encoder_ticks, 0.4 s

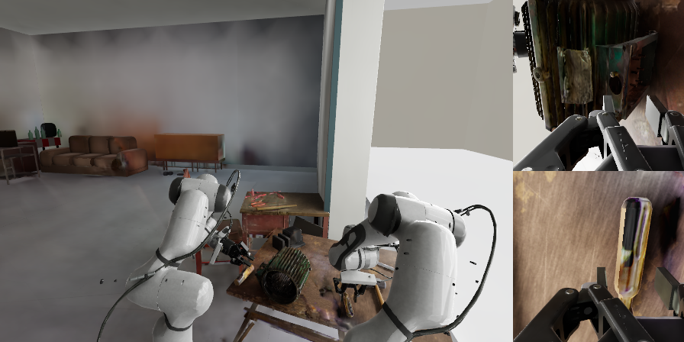R joints -9 33 24 -114 -23 145 12, 591 -144 42, 3 0 -100, -29 96 -1, 52. L joints 9 38 18 -106 -68 92 60, 570 322 118, 9 -90 -42, 2 42 -91, 37. Camera -499 -203 840, 89 41 -22, 42 -91 0
1949,2428,2319,749,1784,3692,2184,52,2151,2479,2251,836,1269,3093,2735,37

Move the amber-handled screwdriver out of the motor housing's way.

1967,2455,2301,759,1772,3710,2208,51,2151,2479,2251,836,1269,3093,2735,38
